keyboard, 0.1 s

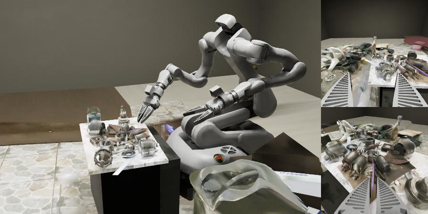R -118 758 1842, -46 61 -64, -81 0 58, 16. L 149 635 1568, -88 34 -33, -34 3 94, 119. Camera 823, 0 34 94, 100 0 0

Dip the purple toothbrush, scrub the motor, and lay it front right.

R> a4 f10 s6 L> x1
